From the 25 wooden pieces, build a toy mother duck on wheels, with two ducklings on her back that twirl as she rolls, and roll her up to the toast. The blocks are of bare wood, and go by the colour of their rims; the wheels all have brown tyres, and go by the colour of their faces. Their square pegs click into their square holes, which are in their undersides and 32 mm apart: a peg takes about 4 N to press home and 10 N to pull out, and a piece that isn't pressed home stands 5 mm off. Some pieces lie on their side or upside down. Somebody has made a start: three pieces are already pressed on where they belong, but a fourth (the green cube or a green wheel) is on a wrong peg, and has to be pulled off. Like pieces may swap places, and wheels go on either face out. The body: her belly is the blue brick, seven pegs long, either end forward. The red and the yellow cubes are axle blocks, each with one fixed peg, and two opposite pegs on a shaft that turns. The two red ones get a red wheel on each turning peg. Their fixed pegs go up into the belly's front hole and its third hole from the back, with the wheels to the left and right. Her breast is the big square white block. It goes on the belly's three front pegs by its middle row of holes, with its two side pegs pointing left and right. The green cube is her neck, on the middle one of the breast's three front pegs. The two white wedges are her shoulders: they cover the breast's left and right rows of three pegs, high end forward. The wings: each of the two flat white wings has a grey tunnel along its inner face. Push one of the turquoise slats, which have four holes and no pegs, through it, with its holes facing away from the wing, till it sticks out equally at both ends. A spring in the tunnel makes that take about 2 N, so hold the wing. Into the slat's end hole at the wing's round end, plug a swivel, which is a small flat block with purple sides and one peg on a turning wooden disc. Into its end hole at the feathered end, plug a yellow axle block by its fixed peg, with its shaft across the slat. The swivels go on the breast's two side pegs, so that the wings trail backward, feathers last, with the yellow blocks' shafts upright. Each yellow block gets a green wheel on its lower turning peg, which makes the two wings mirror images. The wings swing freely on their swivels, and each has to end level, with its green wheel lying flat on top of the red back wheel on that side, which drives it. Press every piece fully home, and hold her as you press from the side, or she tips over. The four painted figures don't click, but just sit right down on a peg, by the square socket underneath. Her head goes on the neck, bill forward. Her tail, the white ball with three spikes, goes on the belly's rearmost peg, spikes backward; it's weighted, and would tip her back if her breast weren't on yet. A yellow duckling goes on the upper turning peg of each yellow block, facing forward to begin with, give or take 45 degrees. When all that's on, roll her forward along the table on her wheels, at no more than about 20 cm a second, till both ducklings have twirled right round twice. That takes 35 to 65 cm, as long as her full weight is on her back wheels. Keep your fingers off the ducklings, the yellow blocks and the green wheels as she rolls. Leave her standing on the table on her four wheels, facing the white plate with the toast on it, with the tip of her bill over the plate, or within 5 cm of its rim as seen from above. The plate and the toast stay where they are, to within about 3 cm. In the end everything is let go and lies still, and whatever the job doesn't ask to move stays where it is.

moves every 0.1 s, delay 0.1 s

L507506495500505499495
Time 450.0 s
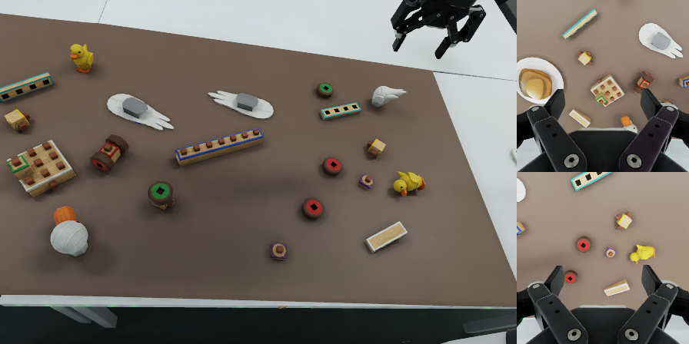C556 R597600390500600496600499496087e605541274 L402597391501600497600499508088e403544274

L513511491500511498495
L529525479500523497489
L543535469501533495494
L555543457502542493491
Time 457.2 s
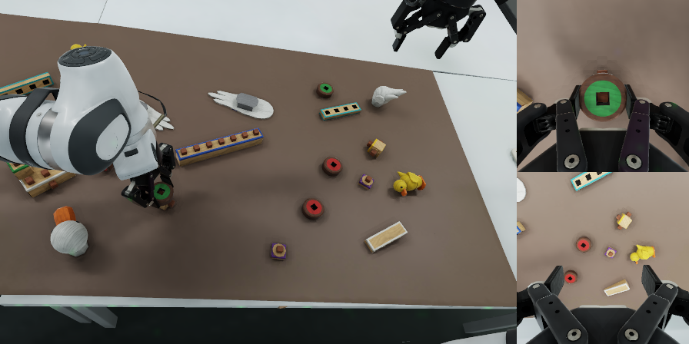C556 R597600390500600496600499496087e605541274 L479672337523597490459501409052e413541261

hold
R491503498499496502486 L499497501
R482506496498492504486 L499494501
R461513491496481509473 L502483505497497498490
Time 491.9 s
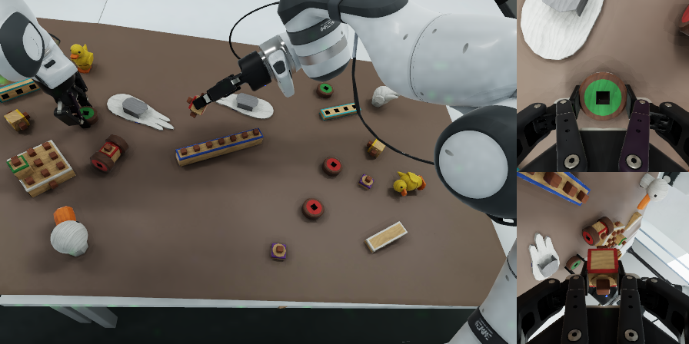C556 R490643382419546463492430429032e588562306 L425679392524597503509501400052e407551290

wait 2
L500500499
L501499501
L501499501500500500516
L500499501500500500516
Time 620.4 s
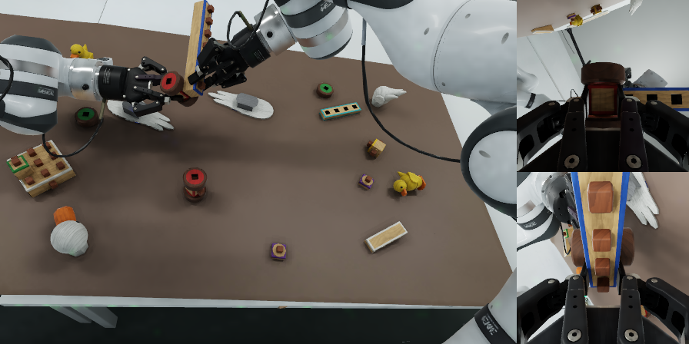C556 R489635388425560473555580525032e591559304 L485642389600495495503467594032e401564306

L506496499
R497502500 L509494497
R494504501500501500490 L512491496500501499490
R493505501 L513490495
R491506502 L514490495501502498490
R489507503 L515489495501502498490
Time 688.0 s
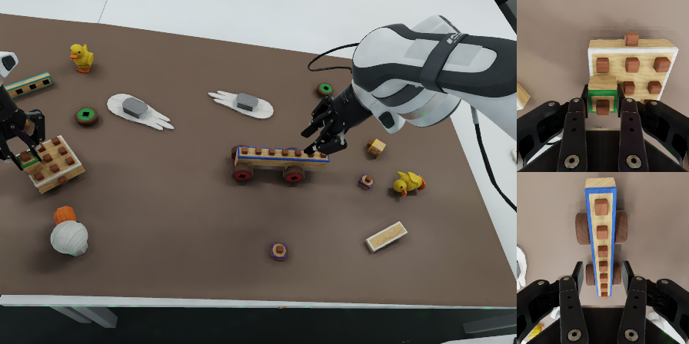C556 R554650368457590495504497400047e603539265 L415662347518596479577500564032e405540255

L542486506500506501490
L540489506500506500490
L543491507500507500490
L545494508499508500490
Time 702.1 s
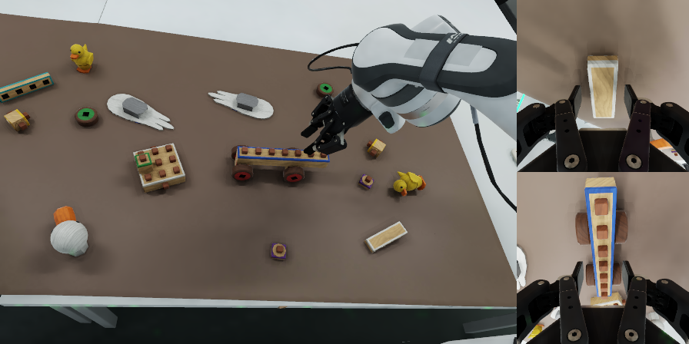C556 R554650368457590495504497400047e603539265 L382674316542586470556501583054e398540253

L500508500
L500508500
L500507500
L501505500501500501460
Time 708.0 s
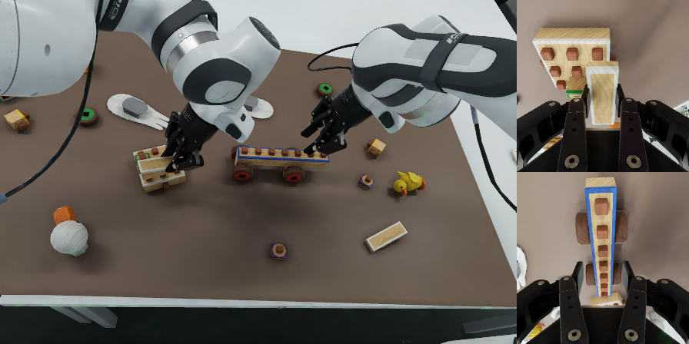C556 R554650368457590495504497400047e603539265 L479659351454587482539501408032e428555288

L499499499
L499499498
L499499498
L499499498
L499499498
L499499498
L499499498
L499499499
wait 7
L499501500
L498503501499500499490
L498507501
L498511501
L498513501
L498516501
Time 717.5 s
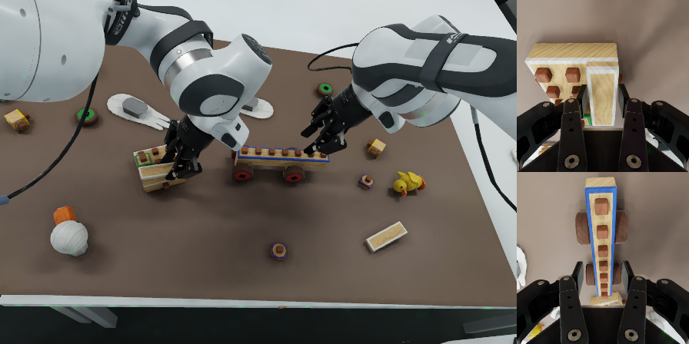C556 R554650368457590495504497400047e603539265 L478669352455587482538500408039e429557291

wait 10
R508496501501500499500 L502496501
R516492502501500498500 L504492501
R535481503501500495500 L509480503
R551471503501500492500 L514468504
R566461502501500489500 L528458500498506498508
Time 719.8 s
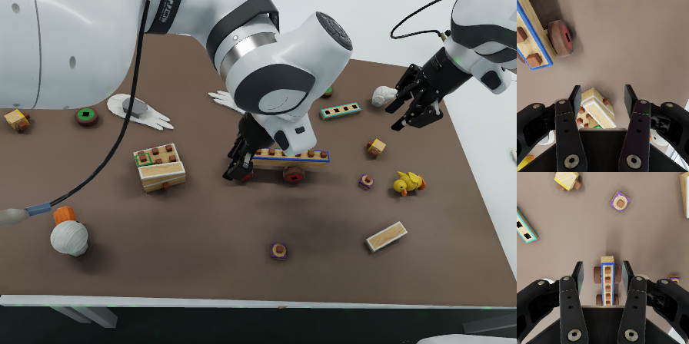C556 R599626373477597498504499400047e607538257 L518649344473596498468489406054e435557288

R515490495501500494500 L573499477492566478500
R509494494500500495500 L570500477497568480500
R507495494500500496500 L567500478501569481500
R506495494500500496500 L566500480507570483500
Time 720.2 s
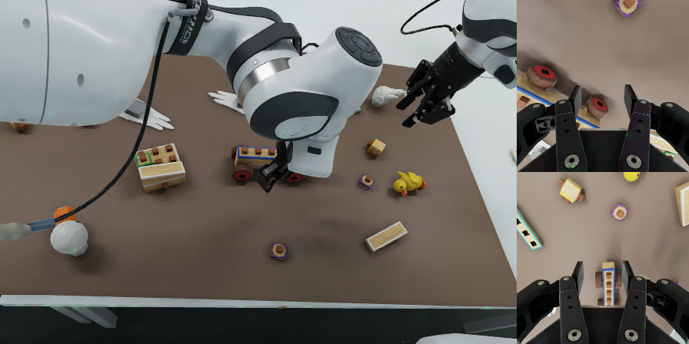C556 R602625373479598498504499400047e607538256 L541649337497600504413499450054e436558288

R506494495501500496500 L565500480511570485500
R505494495501501497500 L566501481515568487500
R503495496 L567503480518567488500
R502498496 L570511480519561490500
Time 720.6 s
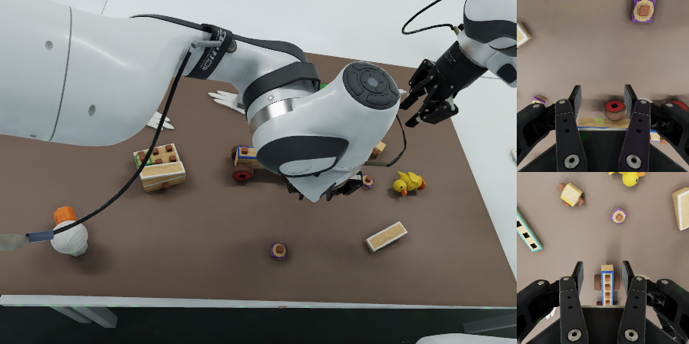C556 R603623373482598499504499400047e607538256 L562649331518597515404515522054e438560290

R500501497 L572520479520555492500
R500503498 L576532478519548494500
R500504498 L581540478519543495500
R500503499 L577540484517536496500
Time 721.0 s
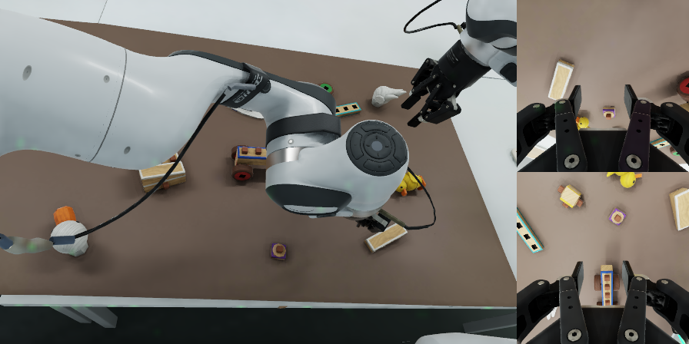C556 R603623372482598498503499400047e607538255 L582657323535591521431510572054e446568293

L571538489515531496500
L554527498510521497500
L538516506507513498500
R500499502 L526509513504506498500
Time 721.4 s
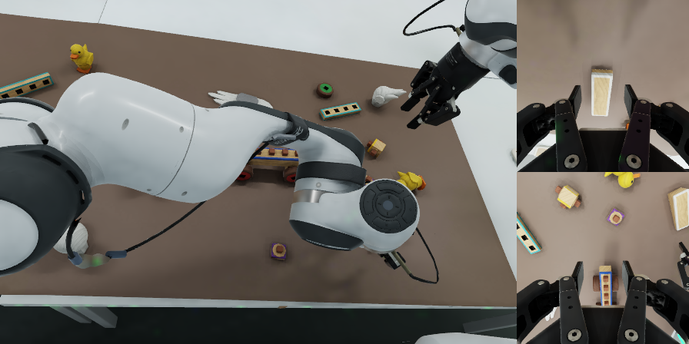C556 R603624371482598498503499400047e607538254 L598669317542588521453502588054e457580295

R500500502 L520506516503502498500
R500500502 L516505515
L514506512
L512503509
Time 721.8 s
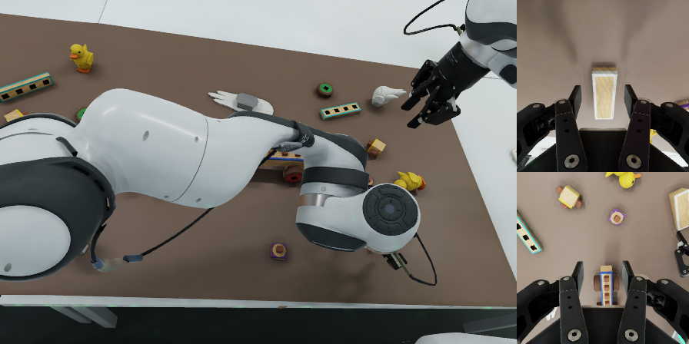C556 R603624372482598499503499400047e607538254 L601672319543587522454500589054e460585295

L510500508
L509498508
L508496509
L507496509
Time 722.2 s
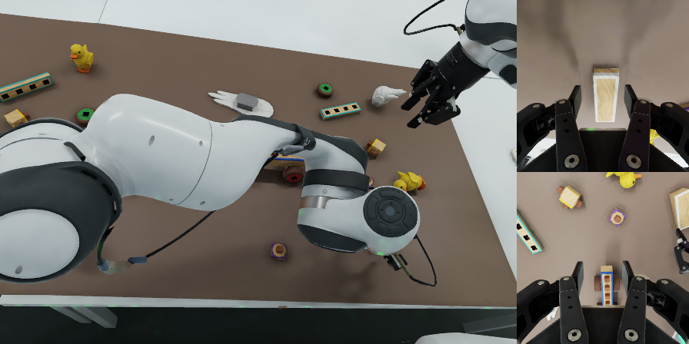C556 R603624372482598499503499400047e607538254 L602673319543587522454501589054e461586295

L507496509
L506498507
L504500504
L502501502
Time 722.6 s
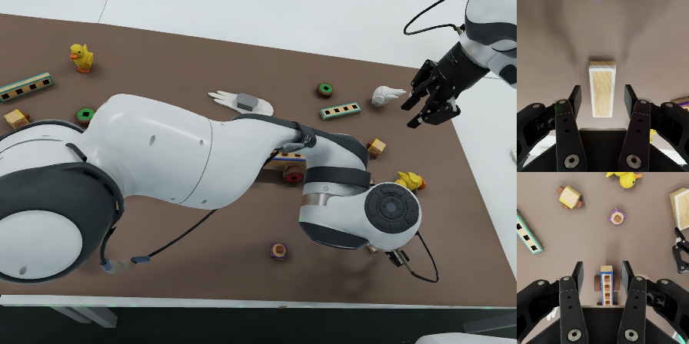C556 R603624372482598499503499400047e607538254 L603672322544587523454500589054e461587295

L501500500
hold
hold
hold
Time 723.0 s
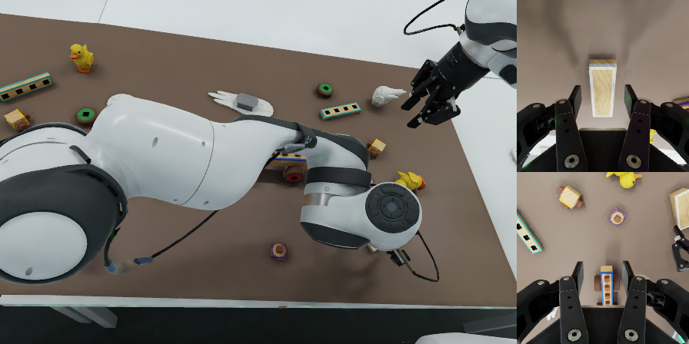C556 R603624372482598499503499400047e607538254 L604672322545587522454500589054e462588295

L498499500
L498500500
L498500500
L498500500
L498500500
L498500500
L498500500
L498500500
L498500500
L498500500
L498500500
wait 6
L500503500
L502506501
L503508502
L504508501
L506510501
L508511500
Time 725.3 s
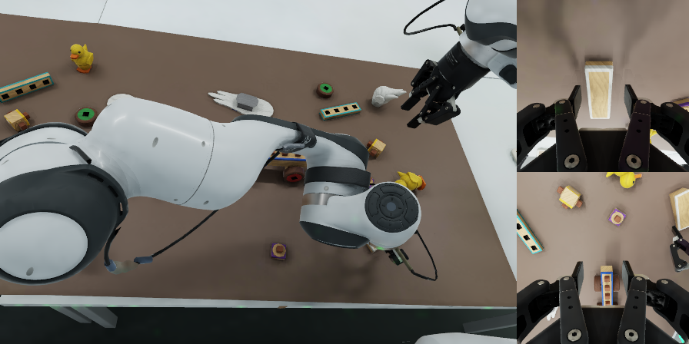C556 R603624372482598499503499400047e607538254 L603673323544587523454500589054e462588295

L509511500
L510510500
L510509501
L511507502
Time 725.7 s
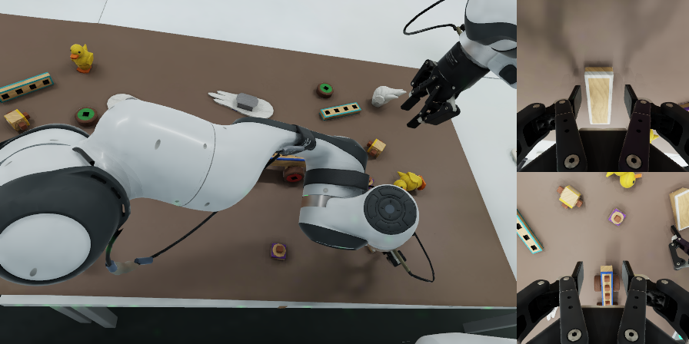C556 R603624372482598499503499400047e607538254 L603675322543587523454499589054e462589295

L511505502
L511504502
L511504501
L511504501
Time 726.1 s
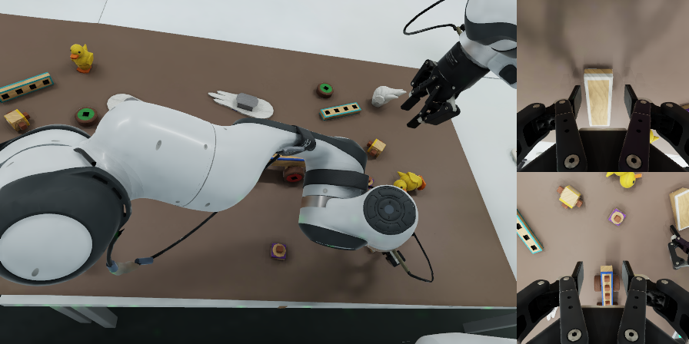C556 R603624372482598499503499400047e607538254 L603675322543587523454499589054e463590295

L510504501
L508503501500501499460
L505502501500501499460
L502500501500501499460
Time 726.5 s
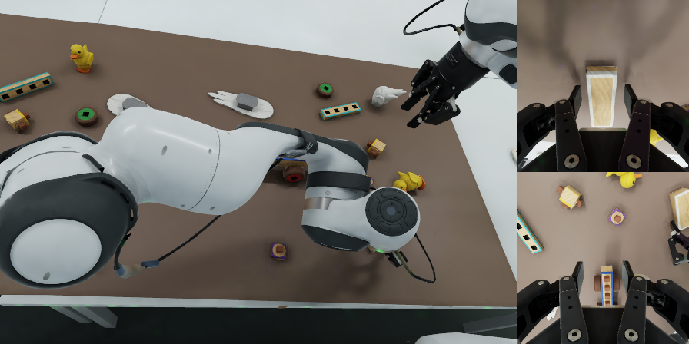C556 R603624372482598499503499400047e607538254 L605677323544587523455500589038e464592295

L500498500500500500462
L499498499500500500469
L499498499500500500469
L499498499500500500469
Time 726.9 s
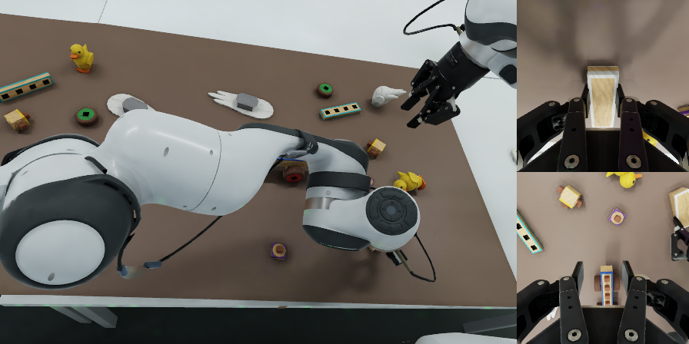C556 R603624372482598499503499400047e607538254 L606677323544587523455500589032e464592295

L499498499
L499498499
L499498499
L499498499
L499498499
L499498499
L498498499
L498499499
L498499499
L498500499
L498501499
L498501499
L498501499
L498501499
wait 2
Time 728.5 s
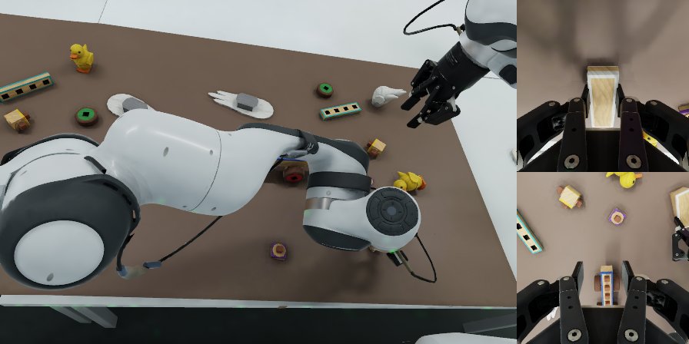C556 R603624372482598499503499400047e607538254 L606677323544587523455500589032e464592295

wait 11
L500496500
L500492500
L495480501498498500490
L489469502497495501490
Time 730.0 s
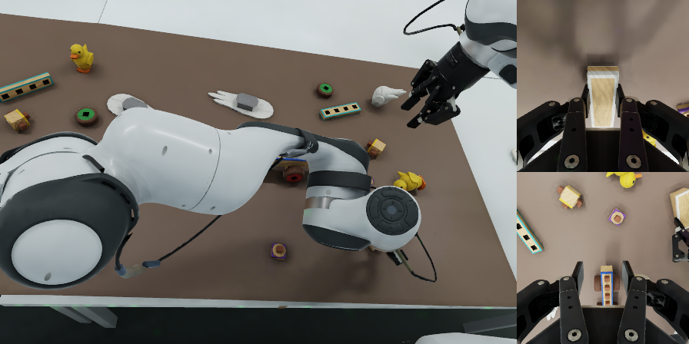C556 R603624372482598499503499400047e607538254 L606675323545586523455499589032e463590295

L474455506492488502490
L462444509489482504490
L450436512486478505490
L443432513484475505490
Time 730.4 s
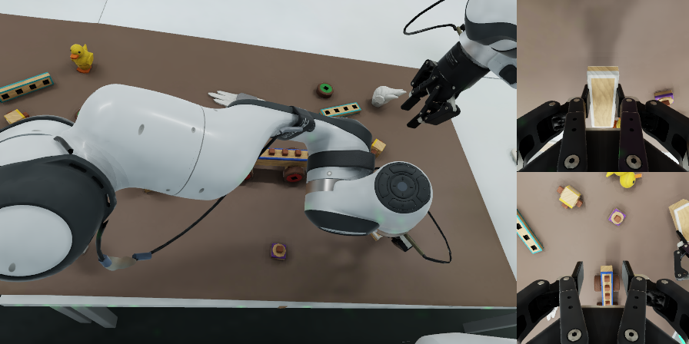C556 R603624372482598499503499400047e607538254 L599660327540589523441506581032e457581295

L438436513483471505490
L436441513482469505490
L431457514481461506490
L428471515479454507490
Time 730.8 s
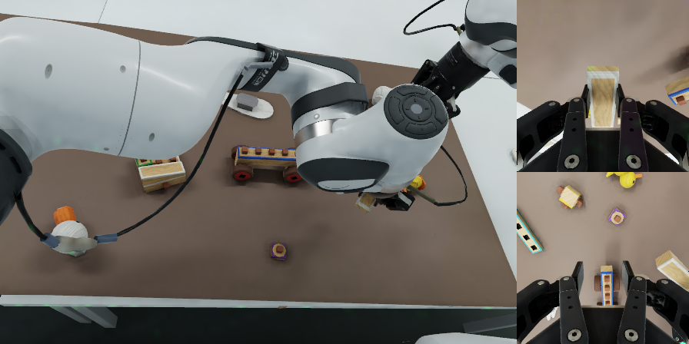C556 R603624372482598499503499400047e607538254 L580640334529594519417514554032e446568293

L423485517478446509490
L421494519479441510490
L420498522482438511490
L420499522484436512490
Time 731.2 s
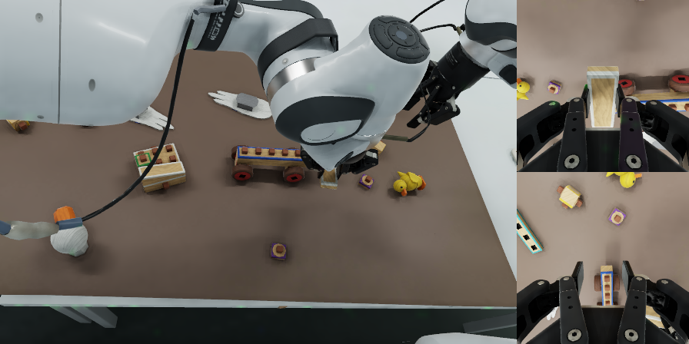C556 R603624372482598499503499400047e607538254 L554637342509599511401509493032e437560290

L420498522488436514490
L421496521491435515490
L423495520495436516490
L426494520498436517490
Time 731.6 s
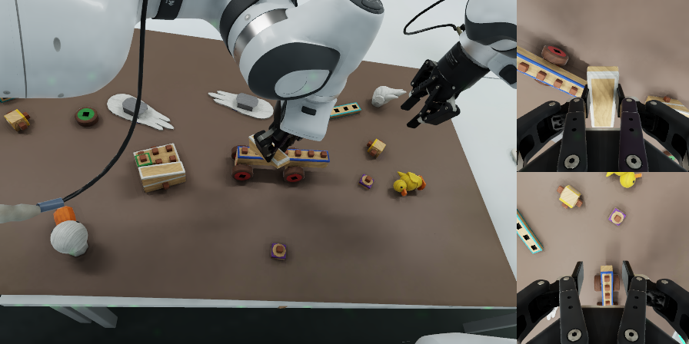C556 R603624372482598499503499400047e607538254 L526638351486599502429491430032e433557289

L428495520501438518490
L430496521503440519490
L434506520504447517490
L438515520505454516490
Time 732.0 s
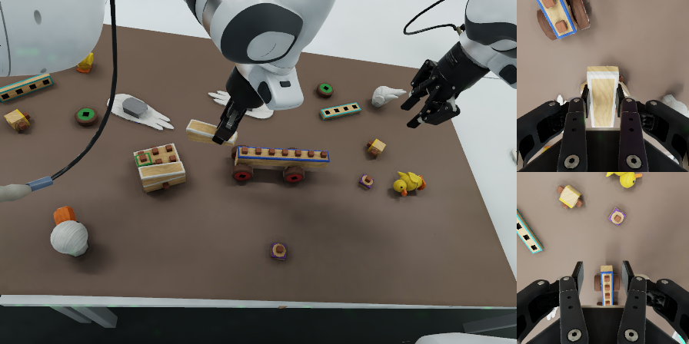C556 R603624372482598499503499400047e607538254 L499638359466594492490488401032e431557290

L441527519505463514490
L442537518505468513490
L451538515504476511490
L460535515504481509490
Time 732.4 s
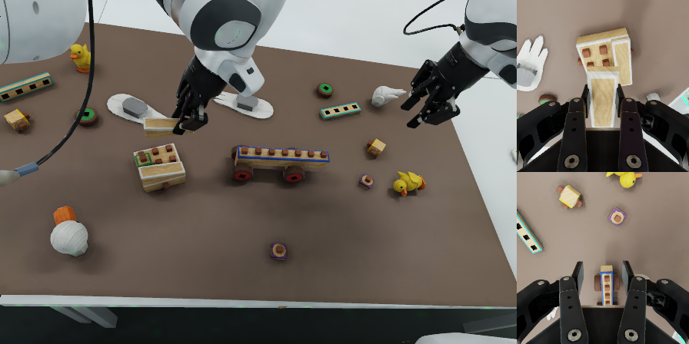C556 R603624372482598499503499400047e607538254 L478646365457588482530495405032e428557292

L479527512503490505490
L493520509503496503490
L504519507
L508521505
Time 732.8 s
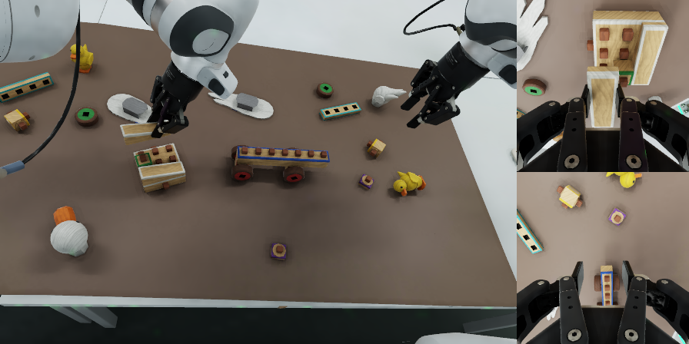C556 R603624372482598499503499400047e607538254 L470652366455587479542499409032e427558294

L510521506501503500490
L510520506500503500490
L510515507500503499490
L509510507501503499490
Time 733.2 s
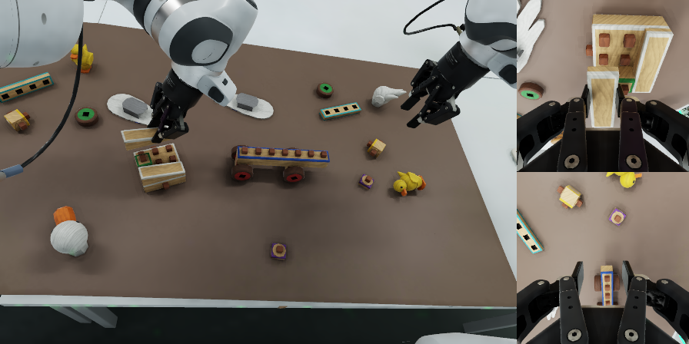C556 R603624372482598499503499400047e607538254 L470656366455586478542499409032e427558295

L509507507501503499490
L509505507501503499490
L509505506501504500490
L508505506501504500490
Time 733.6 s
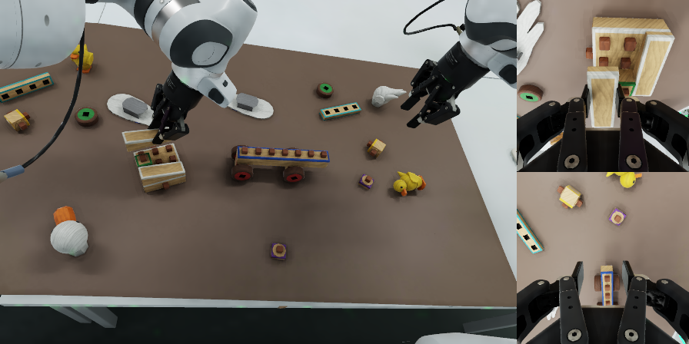C556 R603624372482598499503499400047e607538254 L470657367455587479542500409032e427559295

L508505505500503500490
L508504504
L506502503
L504500504
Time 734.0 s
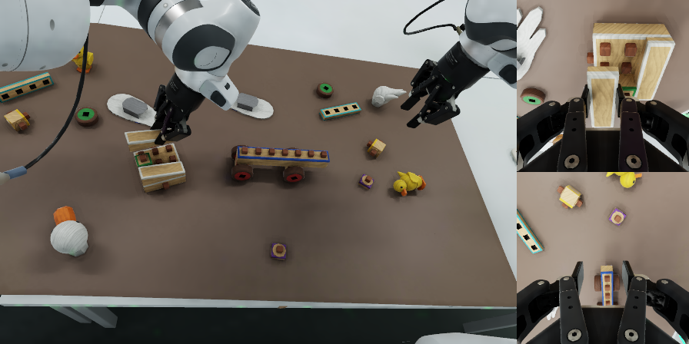C556 R603624372482598499503499400047e607538254 L472658367454587480540500408032e428559296

L502499503
L500498502
L499498500
L498498499
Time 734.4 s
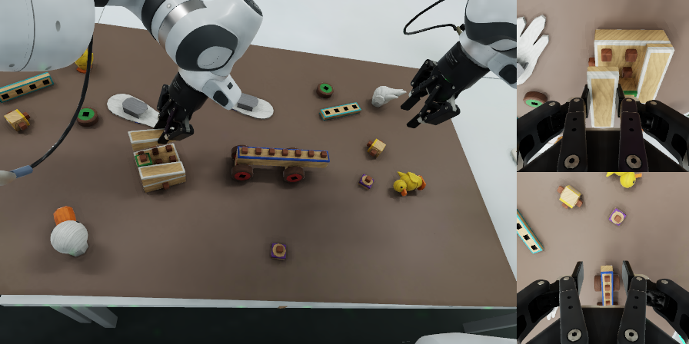C556 R603624372482598499503499400047e607538254 L473659368455587481540500408032e429560296

L498498498
L498499498
L498499498
hold
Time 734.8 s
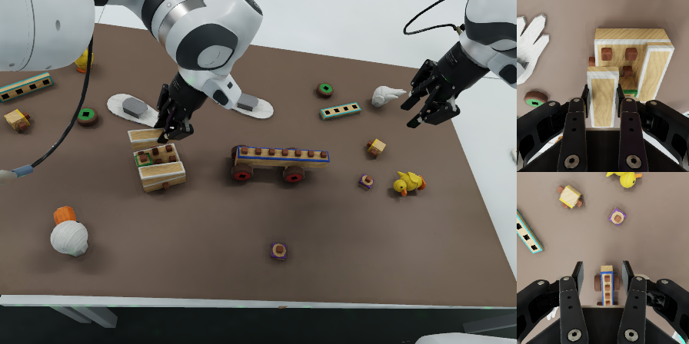C556 R603624372482598499503499400047e607538254 L473658368455587480540500408032e429560296

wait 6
L501502500501501499490
L501504499501501498490
L501508499
L501513499
L501512499
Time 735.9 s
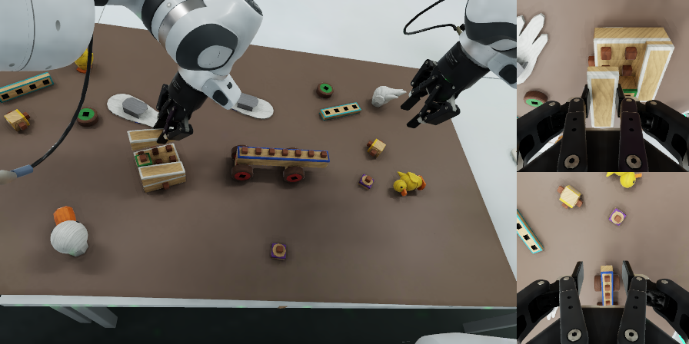C556 R603624372482598499503499400047e607538254 L473659368454587480539500408032e429560296

L501514500
L501515500
L501515501
L500515500
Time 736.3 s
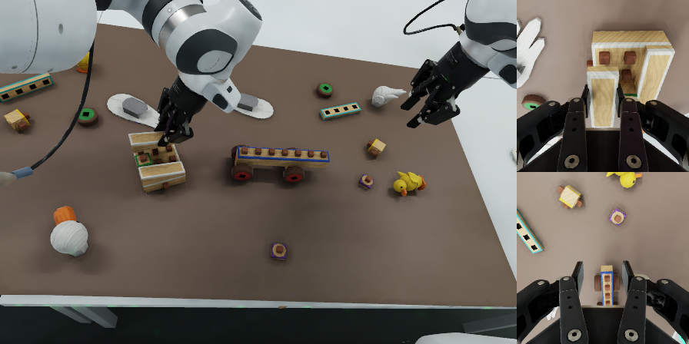C556 R603624372482598499503499400047e607538254 L473661367455587480539499408032e429561297

L500515500
L500513499
L500511498
L500509499
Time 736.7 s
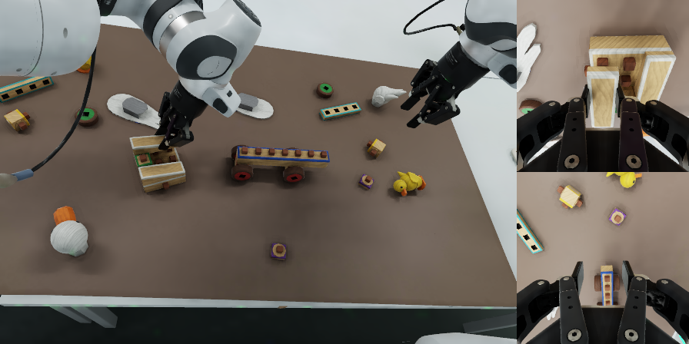C556 R603624372482598499503499400047e607538254 L473664367455587480538498408032e429561297

L500507499
L500506500
L500505500503499499490
L500505500503499499490
L500505500
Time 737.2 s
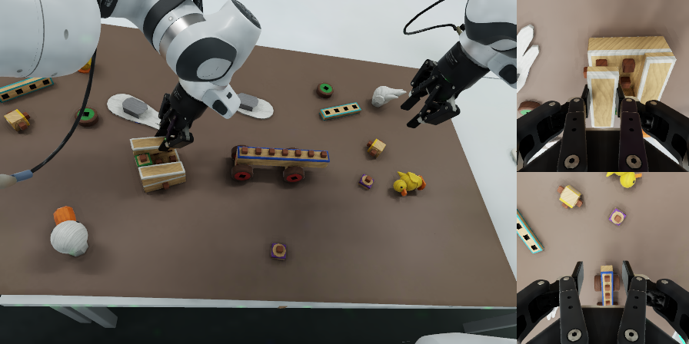C556 R603624372482598499503499400047e607538254 L473664367455587480538498407032e429561297

L499504499
L498501499
L498499499
L498498500
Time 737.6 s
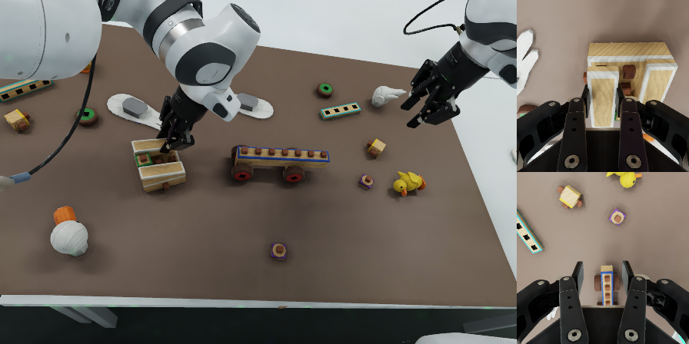C556 R603624372482598499503499400047e607538254 L474666367456588481539500408032e429561297

L498498499
L499498500
hold
hold
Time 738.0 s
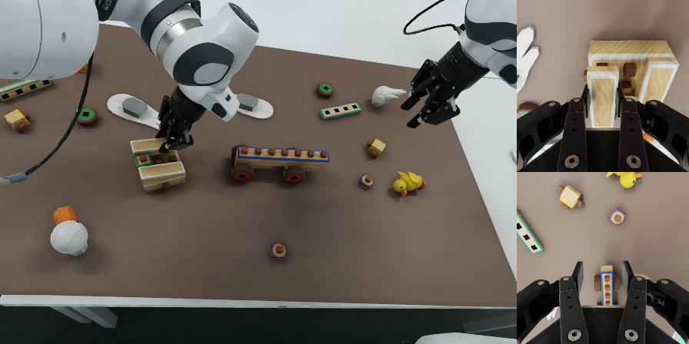C556 R603624372482598499503499400047e607538254 L473665367456588482539500408032e429561297

hold
hold
hold
L501501500
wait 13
L501504500
L501506500
L501507500499500500490
L502508500
